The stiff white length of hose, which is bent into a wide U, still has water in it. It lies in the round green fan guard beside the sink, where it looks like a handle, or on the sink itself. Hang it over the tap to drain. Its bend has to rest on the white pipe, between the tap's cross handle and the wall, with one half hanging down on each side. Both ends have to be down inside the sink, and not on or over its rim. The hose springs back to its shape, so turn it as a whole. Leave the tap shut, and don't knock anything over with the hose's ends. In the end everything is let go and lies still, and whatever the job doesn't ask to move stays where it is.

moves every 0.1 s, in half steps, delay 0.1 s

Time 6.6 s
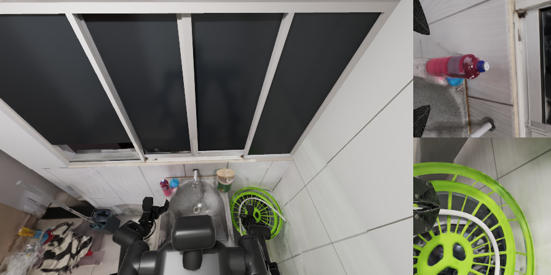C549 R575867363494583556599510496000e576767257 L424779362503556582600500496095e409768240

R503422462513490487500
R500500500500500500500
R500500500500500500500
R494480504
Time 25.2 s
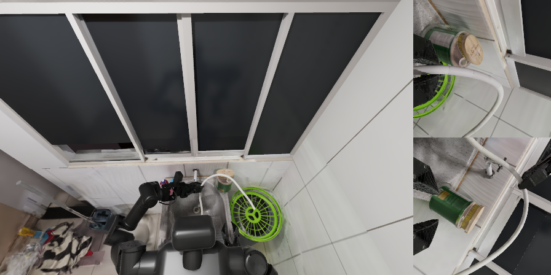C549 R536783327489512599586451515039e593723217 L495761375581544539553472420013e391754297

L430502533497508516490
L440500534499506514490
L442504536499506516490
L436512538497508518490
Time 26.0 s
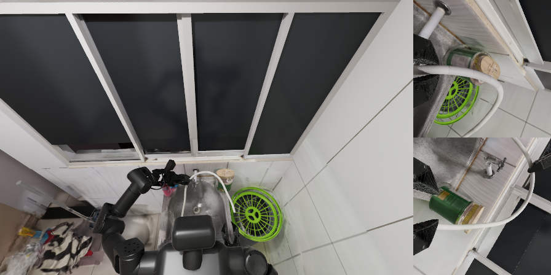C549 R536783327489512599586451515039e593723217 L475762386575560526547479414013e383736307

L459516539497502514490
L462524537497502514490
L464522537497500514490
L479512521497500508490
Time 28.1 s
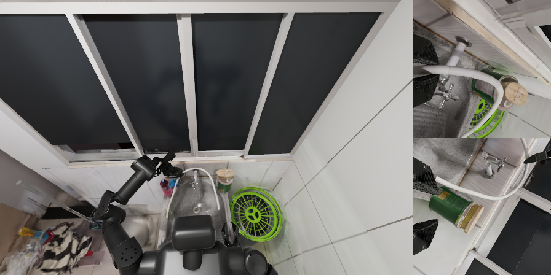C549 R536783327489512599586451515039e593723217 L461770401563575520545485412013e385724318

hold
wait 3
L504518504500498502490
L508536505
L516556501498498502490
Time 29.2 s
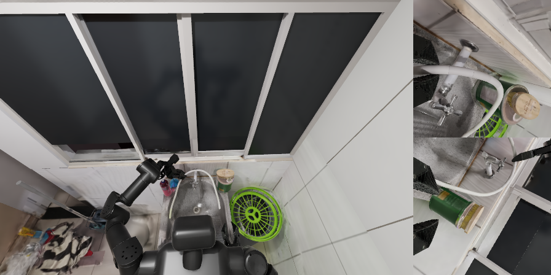C549 R536783327489512599586451515039e593723217 L464784404559577524550488414013e389730318

L512560495498498502490
L508546495
L508536495500500502490
L504532498
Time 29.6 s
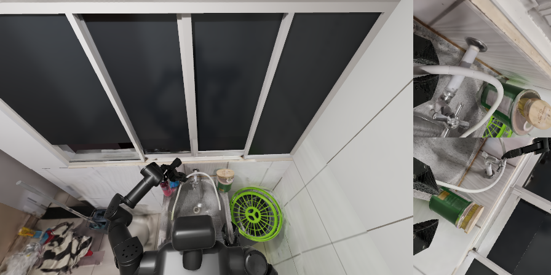C549 R536783327489512599586451515039e593723217 L465794404558578525551489415013e391734317

L506528496498498502490
L504524498
L506520498
L504518498500500502490
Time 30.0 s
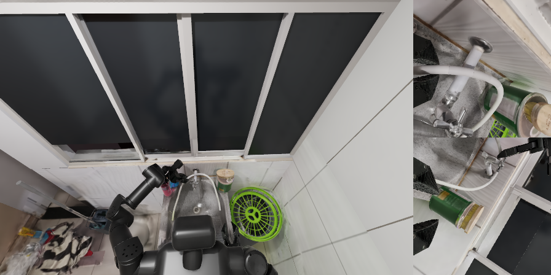C549 R536783327489512599586451515039e593723217 L466798404557579525552490415013e393736317

L504518496
L506518496
L504518496
L502512496
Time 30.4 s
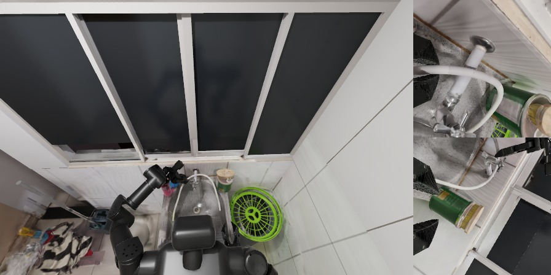C549 R536783327489512599586451515039e593723217 L466801404556579526552491415013e393737317

L502508496
L502506496
L502506496
hold
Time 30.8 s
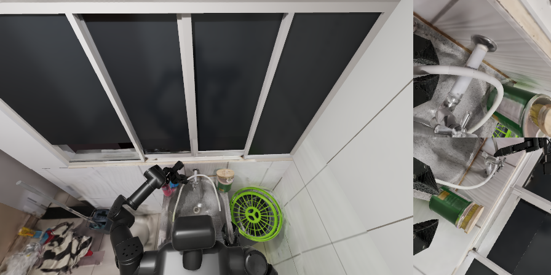C549 R536783327489512599586451515039e593723217 L466802404556579525552491415013e393737317

hold
hold
hold
L500500500500500500520
L500500500500500500520
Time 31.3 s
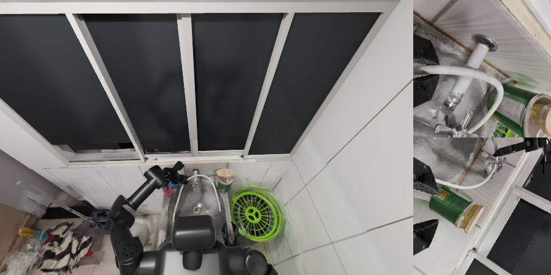C549 R536783327489512599586451515039e593723217 L467802404556579525552490415014e393737317

L500500500500500500516
L500500500500500500507
hold
hold
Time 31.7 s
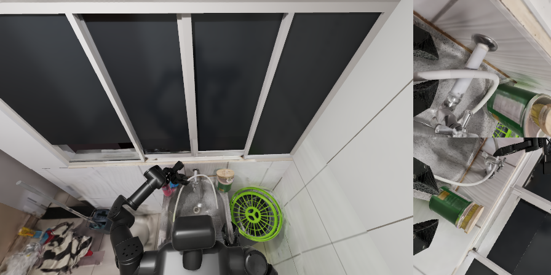C549 R536783327489512599586451515039e593723217 L467802404556579525552490415031e393737317

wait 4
L492486497
L483472493
L473444490
L467424490
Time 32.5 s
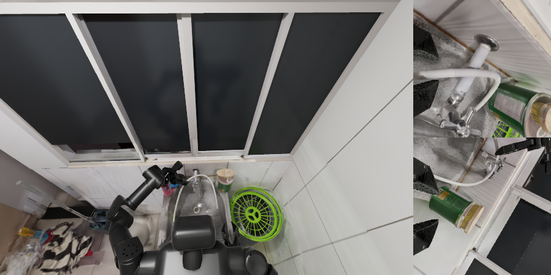C549 R536783327489512599586451515039e593723217 L464799402556579525552490415031e391736316

L465406492
L465398490
L474410496
L482428499
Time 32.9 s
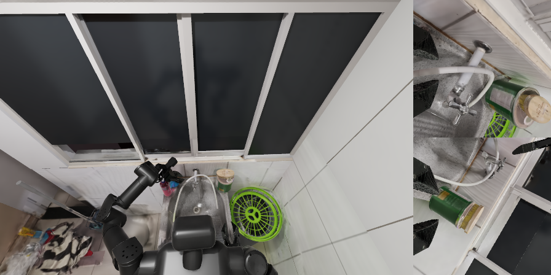C549 R536783327489512599586451515039e593723217 L458783399556579525552489415031e385729315

L492462499
L496482500
L500494498
L500496498
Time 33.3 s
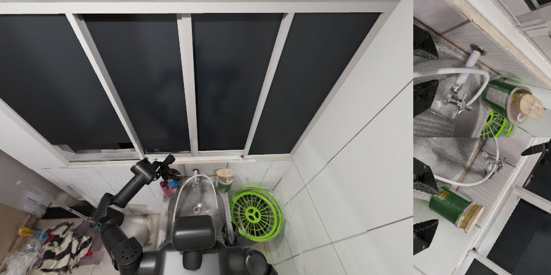C549 R536783327489512599586451515039e593723217 L456777399556579525552490415031e383726315

L500496500
L500494500
L500496500
hold
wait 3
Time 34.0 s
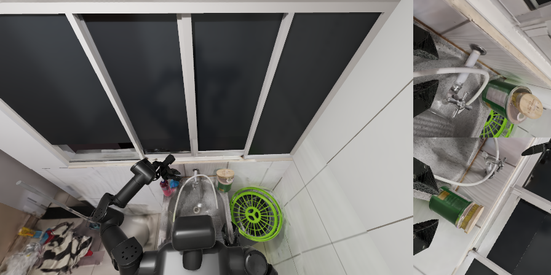C549 R536783327489512599586451515039e593723217 L456776399556579525552490415031e383726315

hold
hold
hold
hold
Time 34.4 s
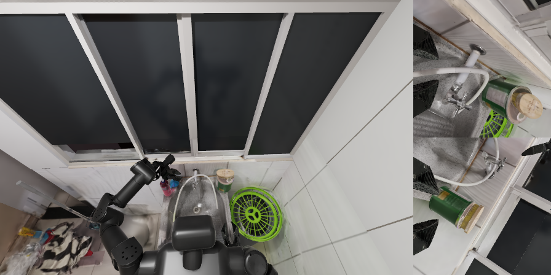C549 R536783327489512599586451515039e593723217 L456776399556579525552490415031e383726315

hold
hold
hold
hold
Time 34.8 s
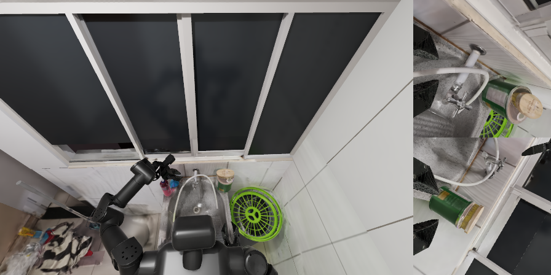C549 R536783327489512599586451515039e593723217 L456776399556579525552490415031e383726315

done
